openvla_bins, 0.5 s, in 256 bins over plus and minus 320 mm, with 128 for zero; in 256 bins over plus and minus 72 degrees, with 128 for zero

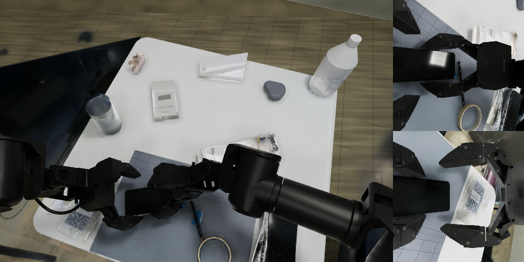R -126 192 726, -68 44 59, -15 -87 47, 74. L -146 182 701, 56 30 77, 16 88 -45, 108. Camera 759, 0 -46 -89

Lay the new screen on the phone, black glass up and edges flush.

128 128 128 128 128 128 213 128 128 128 128 128 128 255
